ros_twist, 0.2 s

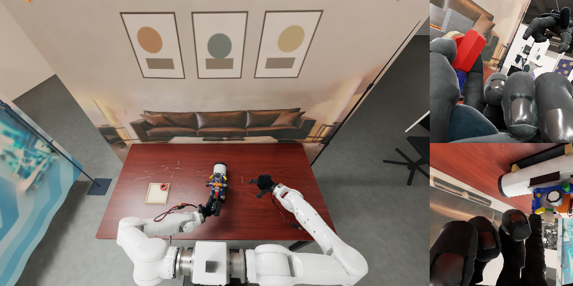R 411 -247 247, -13 41 -90, -94 -34 -2, 73, tips -77 -109 163, -51 -199 171, -30 -151 102, -14 -149 95, -2 -130 70. L 401 -5 184, 92 -15 35, -6 -96 -27, 13, tips -20 139 199, -4 152 182, -1 133 118, 2 131 100, 14 126 83. Camera -71 -30 1282, 63 4 -77, 4 -100 -2

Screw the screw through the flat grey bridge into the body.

right_twist: {linear: {x: 0.000, y: 0.000, z: 0.000}, angular: {x: 0.00, y: 0.00, z: 0.00}}
right_gripper: {position: 0.075}
right_thumb: {thumb_x: 0.000, thumb_y: 0.000, thumb_z: 0.000}
right_index: {index_x: 0.000, index_y: 0.000, index_z: 0.000}
right_middle: {middle_x: 0.000, middle_y: 0.000, middle_z: 0.000}
right_ring: {ring_x: 0.000, ring_y: 0.000, ring_z: 0.000}
right_little: {little_x: 0.000, little_y: 0.000, little_z: 0.000}
left_twist: {linear: {x: 0.001, y: 0.003, z: -0.001}, angular: {x: 0.69, y: -0.07, z: -0.01}}
left_gripper: {position: 0.000}
left_thumb: {thumb_x: 0.000, thumb_y: 0.000, thumb_z: 0.000}
left_index: {index_x: 0.000, index_y: 0.000, index_z: 0.000}
left_middle: {middle_x: 0.000, middle_y: 0.000, middle_z: 0.000}
left_ring: {ring_x: 0.000, ring_y: 0.000, ring_z: 0.000}
left_little: {little_x: 0.000, little_y: 0.000, little_z: 0.000}
